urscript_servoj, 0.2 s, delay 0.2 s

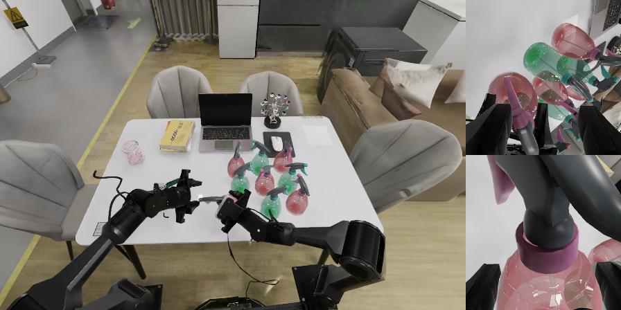R joints 56 87 -40 59 -27 -74, 274 4 147, 71 49 -50, 70 -55 46, 69. L joints -31 71 -59 -11 43 -99, 265 102 241, 53 -46 -71, 74 -15 65, 50. Camera -115 0 864, 66 -3 -75, -5 -100 0
servoj([0.9782, 1.5167, -0.6922, 1.0375, -0.4643, -1.2936]) # right
rq_move(59) # right
servoj([-0.5358, 1.2358, -1.0249, -0.1962, 0.7431, -1.7233]) # left
rq_move(114) # left

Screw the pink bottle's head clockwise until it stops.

servoj([1.0292, 1.5513, -0.6485, 0.9690, -0.6331, -1.2666]) # right
rq_move(120) # right
servoj([-0.5592, 1.2998, -1.1122, -0.2797, 0.9021, -1.7948]) # left
rq_move(117) # left
